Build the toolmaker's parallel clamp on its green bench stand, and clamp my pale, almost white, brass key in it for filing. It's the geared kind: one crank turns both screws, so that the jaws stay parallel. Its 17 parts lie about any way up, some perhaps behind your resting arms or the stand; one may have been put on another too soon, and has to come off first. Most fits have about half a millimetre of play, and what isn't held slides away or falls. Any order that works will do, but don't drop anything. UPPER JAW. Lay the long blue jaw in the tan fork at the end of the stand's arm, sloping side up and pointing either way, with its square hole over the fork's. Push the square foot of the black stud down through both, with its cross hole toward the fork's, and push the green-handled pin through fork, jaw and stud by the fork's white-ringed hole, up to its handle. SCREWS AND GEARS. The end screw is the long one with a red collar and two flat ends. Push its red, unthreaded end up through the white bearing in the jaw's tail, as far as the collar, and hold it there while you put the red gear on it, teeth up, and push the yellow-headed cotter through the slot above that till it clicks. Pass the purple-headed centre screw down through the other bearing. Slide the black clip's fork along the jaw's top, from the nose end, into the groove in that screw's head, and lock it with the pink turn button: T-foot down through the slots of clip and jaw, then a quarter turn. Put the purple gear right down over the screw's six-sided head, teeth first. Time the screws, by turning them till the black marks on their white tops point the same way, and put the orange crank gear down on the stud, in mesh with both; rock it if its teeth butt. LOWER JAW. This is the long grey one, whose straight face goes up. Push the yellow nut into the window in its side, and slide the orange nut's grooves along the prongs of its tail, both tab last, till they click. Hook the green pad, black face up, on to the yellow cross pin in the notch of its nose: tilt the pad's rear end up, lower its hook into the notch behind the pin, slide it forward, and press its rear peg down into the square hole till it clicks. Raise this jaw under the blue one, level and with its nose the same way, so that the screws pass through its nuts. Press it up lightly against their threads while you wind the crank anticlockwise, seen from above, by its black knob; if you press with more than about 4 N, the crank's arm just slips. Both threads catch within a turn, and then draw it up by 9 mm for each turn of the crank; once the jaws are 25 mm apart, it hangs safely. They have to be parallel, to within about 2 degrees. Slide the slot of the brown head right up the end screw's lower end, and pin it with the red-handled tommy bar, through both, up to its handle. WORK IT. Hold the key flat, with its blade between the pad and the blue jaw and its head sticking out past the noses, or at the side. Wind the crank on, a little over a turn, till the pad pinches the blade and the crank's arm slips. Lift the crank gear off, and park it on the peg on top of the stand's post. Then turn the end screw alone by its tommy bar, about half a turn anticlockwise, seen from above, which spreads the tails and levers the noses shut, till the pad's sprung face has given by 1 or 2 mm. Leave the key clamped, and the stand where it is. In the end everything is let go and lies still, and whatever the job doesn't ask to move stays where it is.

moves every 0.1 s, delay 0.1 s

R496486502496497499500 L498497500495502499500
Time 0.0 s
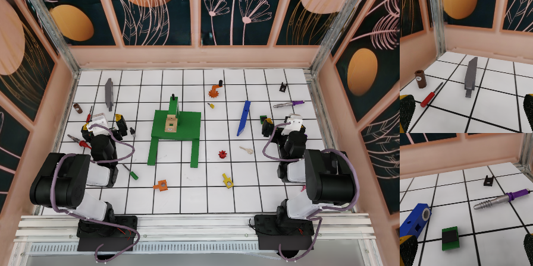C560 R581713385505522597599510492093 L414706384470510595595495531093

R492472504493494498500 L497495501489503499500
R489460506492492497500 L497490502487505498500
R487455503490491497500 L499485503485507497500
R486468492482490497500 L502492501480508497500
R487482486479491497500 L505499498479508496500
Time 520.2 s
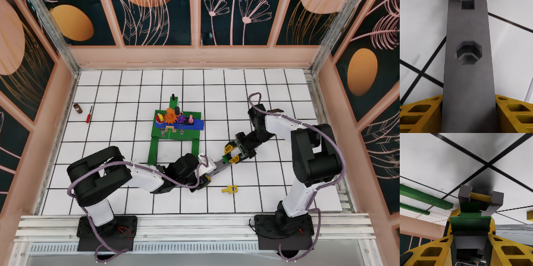C560 R531725355435573479550521416025 L512741341561571535550499414034

R499500497 L498501501
R499499498 L497501502
R499499498 L497501502
L498501501
L498501500
L498501500
L498501501
L498501501
R499498499498501499490
R498497498498501498490
R498499500493501495490
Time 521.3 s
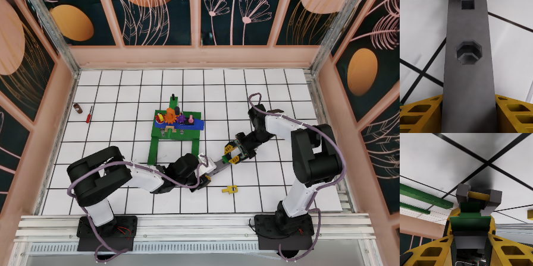C560 R531725355434573479550520416025 L512741341561571535551499414034

R498502501489500492490
R497504502485499489490
R498510501482499487490
R502513496485499488490
R504512493489499490490
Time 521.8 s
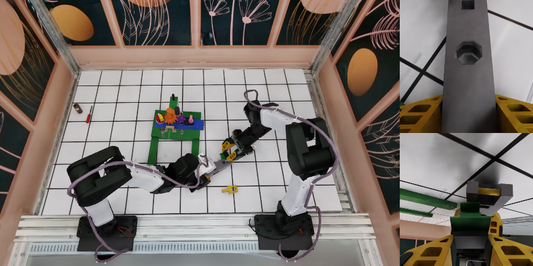C560 R529726357437573472549509413025 L512741341561571535551499414034

R505510493493499492490
R504510495495498493490
R504510496496498494490
R504510496496498494490
R504510496496498494490
R504510496496498494490
R504510496496498494490
R504510496496498494490
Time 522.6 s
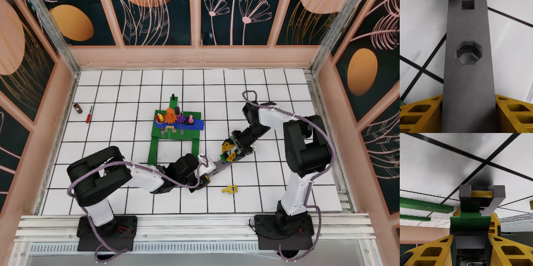C560 R529727356439573469548503412025 L512741341560572535551499414034

R504509496496498494490 L502499500
R503509496497498495490 L502498500
R503508496498498495490 L501498501
R503508496499498496490 L501499501
R503508496499498496490
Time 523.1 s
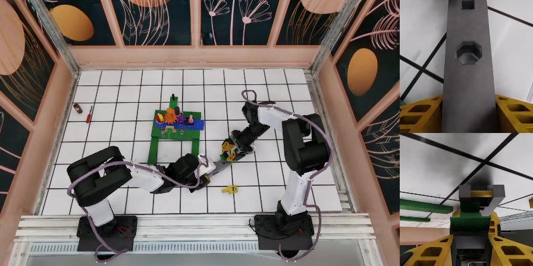C560 R529727356439573467548501412025 L511741341560572535551499414034

R503508496499498496490
R503508496499498496490
R503508496499498496490
R503508496499498496490
R503508496499498496490
R503508496499498496490
R503508496499498496490
R503508496499498496490
R503508496499498496490
R503508496499498496490
R503508496499498496490
R503508496499498496490
R503508496499498496490
R504508496499498496490
R504509496499498496490
R504510495499498496490
R505511495499498496490
R506511494499499496490
R507512494499499496490
R507513493499499496490
R507513493499499496490
R507513493499499496490
R507513493499499496490
R507513493499499496490
R507513493499499496490
R507513493499499496490
R507513493499499496490
R507513493499499496490
R504507497499499497490
R501501501500500498490
R503502497500499496490
R504502492501498494490
R504502492501498494490
R505501494500498496490
R507501495498499499490
R507500496
R507499496
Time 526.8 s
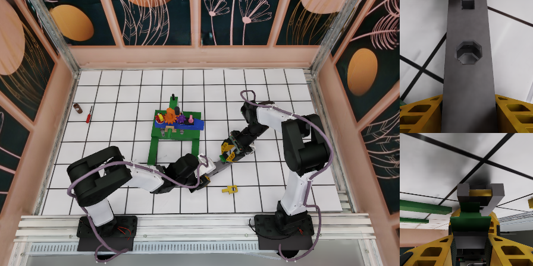C560 R529727356441573467549500413025 L512741341560572535551499414034

R506497496
R506494497
R506494498503499501490
R506495498508499503490
R506495498511500505490
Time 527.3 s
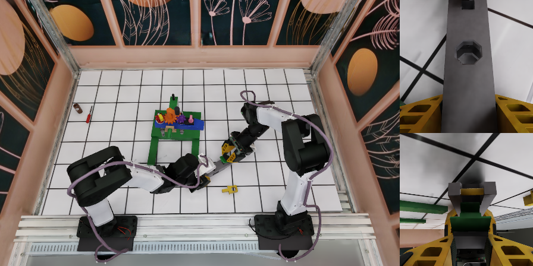C560 R529726355441573465550498413025 L512741341560572535551500414034

R506495499514500507490
R505494501516500508490 L497503499
R504494502516500509490 L497503499
R502495502512500507490 L496504499
R501495503509500506490 L496503499
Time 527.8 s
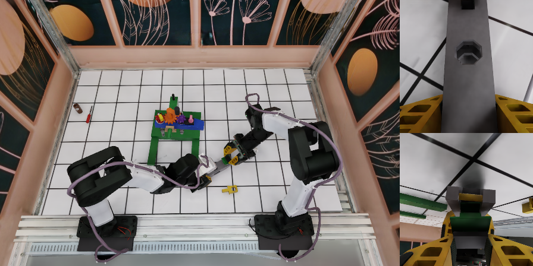C560 R531726353438574474550511414025 L513740341562570535550499413034

R501495503506500504490 L496503499
R501495503506500504490 L496504499
R501494503506500504490 L497503499
R501494503506500504490 L497503499
R500494503505500504490 L497503499
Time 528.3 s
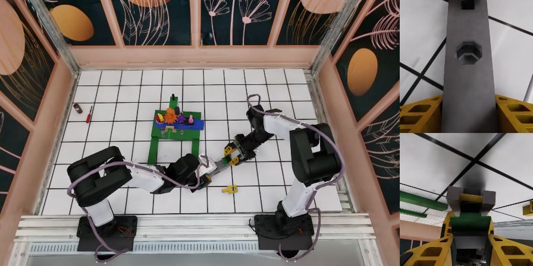C560 R531726353437574476549514414025 L513740341562570535550499413034

R499495503503500503490 L496503499
R498496502502500503490 L496504499
R498497502 L497504499
R498497501 L497504498
R498498501 L497503498
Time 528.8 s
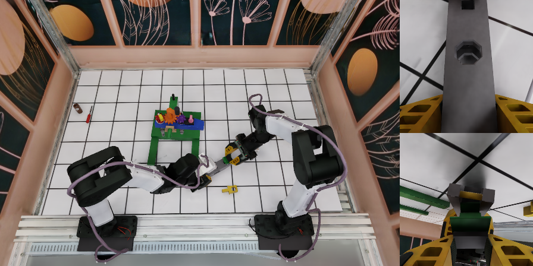C560 R532725353435573478549518415025 L513740341561570536550500414034

R499498501 L498503498
R499499502 L498502498
hold
hold
hold
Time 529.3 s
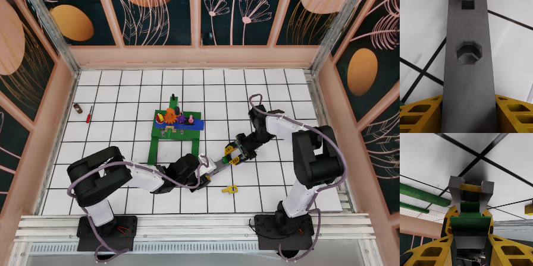C560 R531724353434572478549519415025 L512741341560572536551500414034

hold
R501500502
R501500503501500501490
R501499502
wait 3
R500501501
R500502501
R498504501495499497490
R497507501490499494490
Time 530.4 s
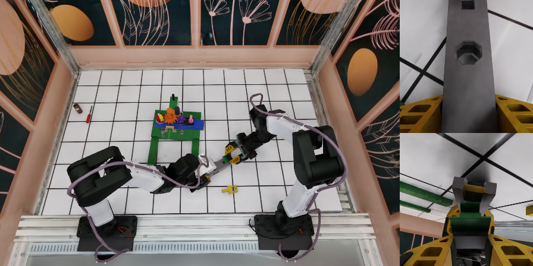C560 R532724354434572479549520415025 L512741341560572536551500414034

R497507501490499494490
R499510498485499491490
R500511492480499488490
R500512491482499488490
R503513489486499489490
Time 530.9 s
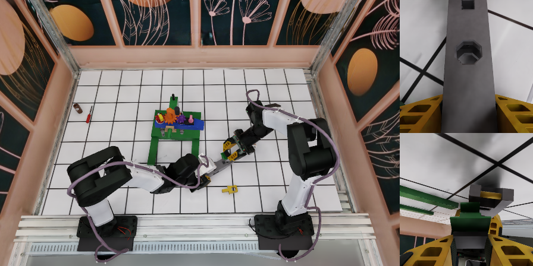C560 R530725358435572474550514414025 L512741341560572535551500414034

R505512487489499491490
R505513488490500491490
R505512489491499492490
R505512489491499492490
R505512489491499492490
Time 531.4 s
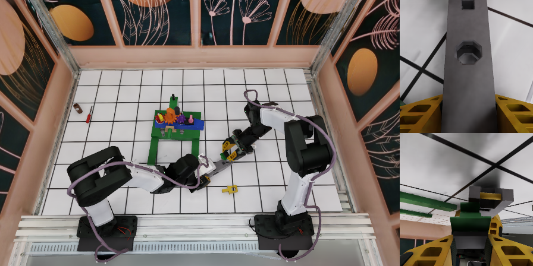C560 R530726358436572471550510414025 L512741341560572535551500414034

R505511489491499492490 L501499501
R505511489492499492490 L501498501
R505511489492499492490 L502498501
R505511489492499492490 L501499501
R504510490493499493490 L501499501
R505510491495499494490 L501498501
R505510492496499494490 L501499501
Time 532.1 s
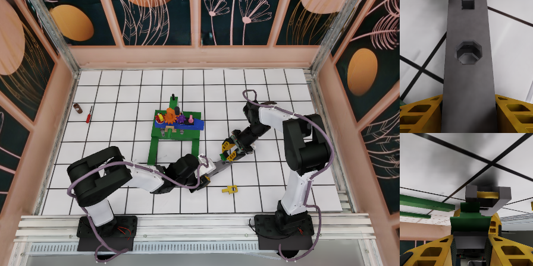C560 R529727357437571469550506413025 L512741341560572535551500414034

R505510492496499494490 L501499501
R505510492496499494490 L501499501
R505510492497499494490 L501499501
R505510492497499495490
R506510492497499495490
R506510492497499495490
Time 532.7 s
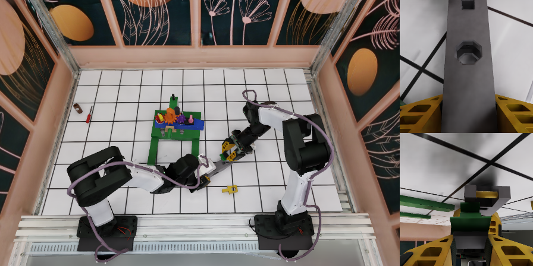C560 R529727357437571468549505413025 L512741341560572535551500414034

R505510492497499495490 L501499501
R505510492497499495490
R506510492497499495490
R505510492497499495490
R505510492497499495490 L501499501
R506510492497499495490
R506510492497499495490 L501499500
R505510492497499495490 L501499500
R506510492497499495490
R506511491497499495490
R506511491497499495490
R506512490497499495490
R507513489497499495490
R508514489497499495490
R509515489497499495490
R509514489497499495490
R509514489497499495490
R509514489497499495490
R509514489497499495490
R509514489497499495490
R509514489497499495490
R509514489497499495490
R509514489497499495490
R505508495498500497490
R501501501500500498490
R503502495499499494490
R504502491498499491490
R505502490497499491490
R507501492497500494490
R509500494497500497490
R508500495497500497490
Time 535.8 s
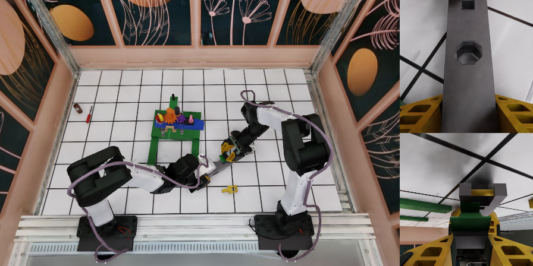C560 R529727356440572466550501413025 L512741341560572535551500414034

R508499496498500498490
R506496498
R506494499
R506494499503500500490
R506495499508500502490
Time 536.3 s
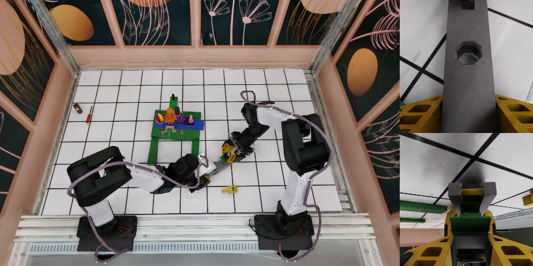C560 R529726354441572464550498413025 L512741341560572535551500414034

R506495499511500505490
R506495499514500507490
R504493501516500508490 L497503500
R503494502516500509490 L496503500
R502494502513500508490 L496503501
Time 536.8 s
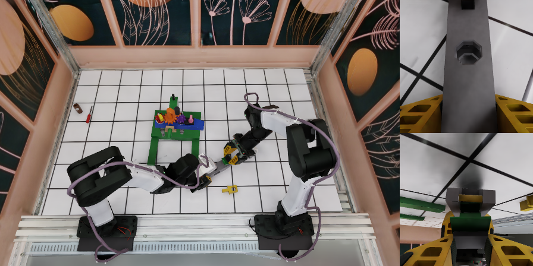C560 R531726353439574471550507414025 L513740340562570534549499413034

R501494503509501506490 L496503501
R500493503507501505490 L496503501
R500493503506501505490 L496503501
R500493503506501504490 L496503501
R500493503505501504490 L497503500
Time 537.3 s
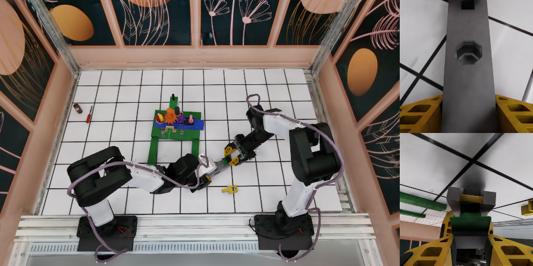C560 R531726353437574475550513414025 L513740340562570534549499413034

R500494503504500504490 L497503500
R500495503503500503490 L497504500
R499496502502500503490 L497504499
R498497500 L497504499
R498498500 L498504498
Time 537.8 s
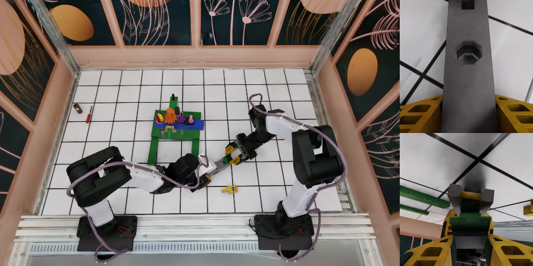C560 R532725353435573478549518415025 L512740341561571536550500414034

L499503499
R499499501 L501501498
L502501498
L502500498
L502500498
